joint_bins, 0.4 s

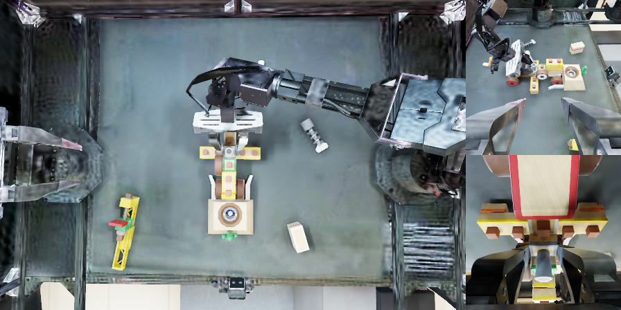R joints -20 38 -21 34 87 66, 41 22 83, -59 -2 -81, 0 -100 2, 30. L joints -1 -62 40 1 58 -1, 0 257 314, -1 -80 -60, -100 1 0, 43. Camera -1 1 700, 4 2 -100, 1 -100 -2

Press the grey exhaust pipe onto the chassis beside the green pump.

129 126 130 128 125 127 0 132 128 128 123 129 132 182
